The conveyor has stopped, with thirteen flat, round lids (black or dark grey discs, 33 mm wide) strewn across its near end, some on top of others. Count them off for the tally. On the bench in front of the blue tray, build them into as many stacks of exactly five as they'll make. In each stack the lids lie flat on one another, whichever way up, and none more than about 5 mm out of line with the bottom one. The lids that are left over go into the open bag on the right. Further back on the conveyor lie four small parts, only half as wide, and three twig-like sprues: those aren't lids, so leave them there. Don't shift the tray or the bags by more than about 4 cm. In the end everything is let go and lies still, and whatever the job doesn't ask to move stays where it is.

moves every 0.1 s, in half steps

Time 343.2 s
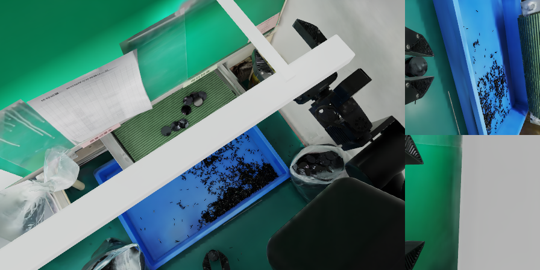C573 R532649354440486579580495560103e619697243 L509792242480554582597501523031e498689153

hold
hold
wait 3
L500504500
L501510498
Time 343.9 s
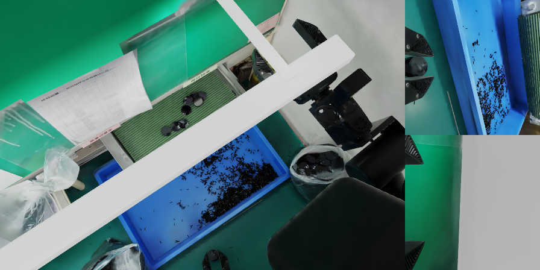C573 R532649354440486579580495560103e619697243 L509792243480553582597501523031e498689154

L500510500
L500508500
L500504500500500500514
L500502500500500500511
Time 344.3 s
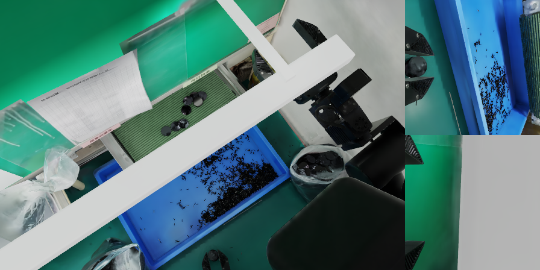C573 R532649354440486579580495560103e619697243 L509793243480553582597501523036e499690155

L502500501500500500508
hold
hold
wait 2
L500490500
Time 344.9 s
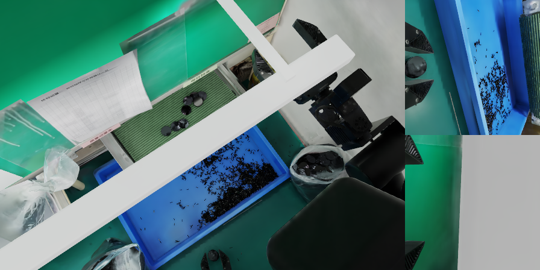C573 R532649354440486579580495560103e619697243 L509793243480553582597501523040e499690154

L500478500
L498452499
L497432500
L488410516
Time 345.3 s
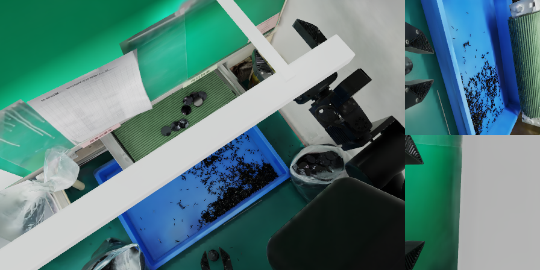C573 R532649354440486579580495560103e619697243 L508783245480553582597501524040e493684149

L481400528
L467402555500510500500e442454470
L462414574498520499500e434462487
L446428592497524500500
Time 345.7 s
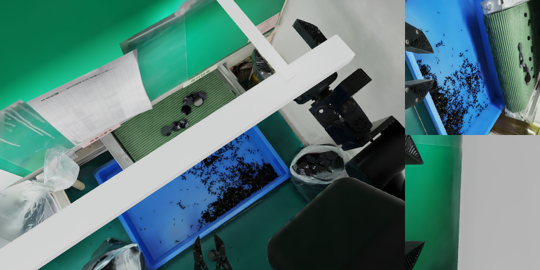C573 R532649354440486579580495560103e619697243 L503766257488556582599500514040e481677145

L444440604498528503500
L435440615499530504500
L436442617500530503500
L432440619499530504500e445516561
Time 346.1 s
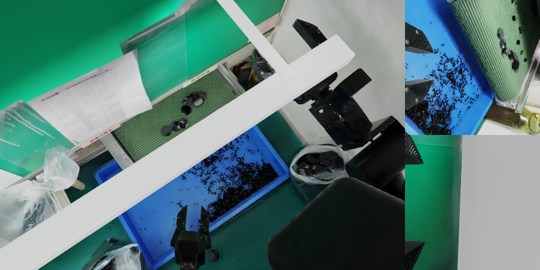C573 R532649354440486579580495560103e619697243 L493757277507560580600499492040e467677154

L432442619499530504500e453524570
L431444627502526504500
L430454628502524504500
L429466630500520503500
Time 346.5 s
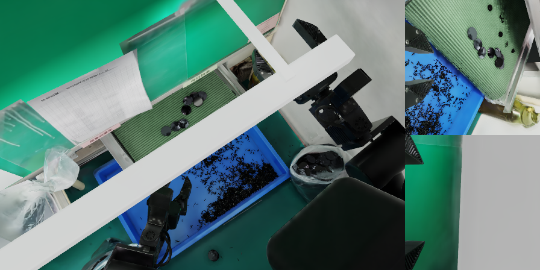C573 R532649354440486579580495560103e619697243 L482750299523562575596499472040e459683170

L429474630500514503500
L439482617503506502500
L448488602e506526589
L466498570e511520564
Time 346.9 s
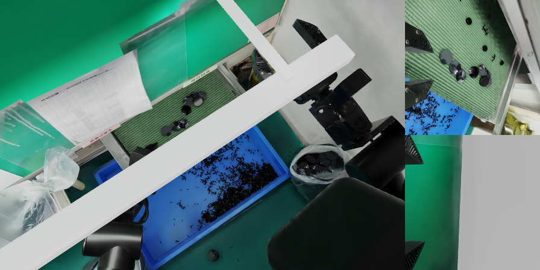C573 R532649354440486579580495560103e619697243 L471748320526562574594500467040e457687188

L476496550
L486498524
L497498510
hold
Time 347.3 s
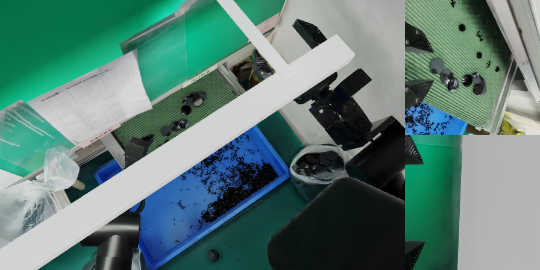C573 R532649354440486579580495560103e619697243 L469748324525562575595500468040e457689194

hold
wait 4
L503502510
L506506518
L513510535
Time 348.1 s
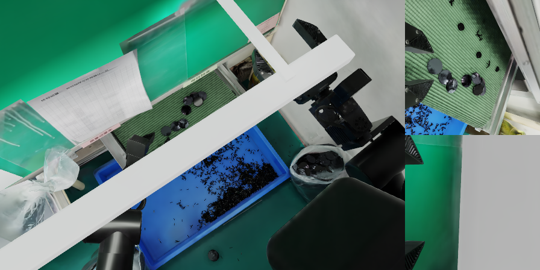C573 R532649354440486579580495560103e619697243 L470749327525562575595500468040e458689196

L517514546
L518516545
L513520535
L507520523
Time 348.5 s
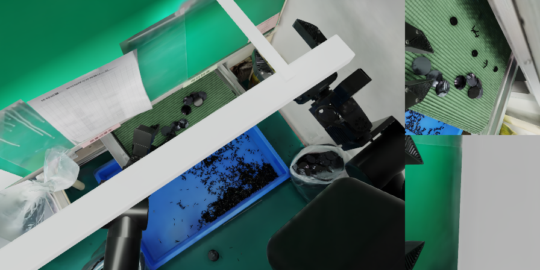C573 R532649354440486579580495560103e619697243 L472753334525562575595500468040e461691204

L506516515
L504510508
L502508504
L500504503500500500485
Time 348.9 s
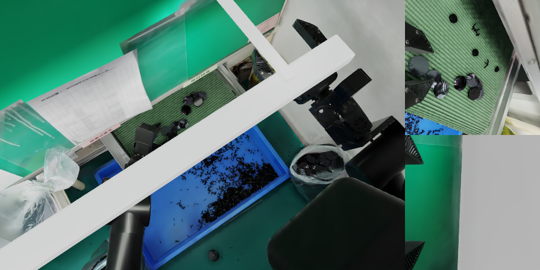C573 R532649354440486579580495560103e619697243 L473755336525562575595500468039e462692206

L500500500500500500485
L500498500500500500488
L500500500500500500494
L500500500500500500494
L500500500500500500494
L500500500500500500504
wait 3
L498492499
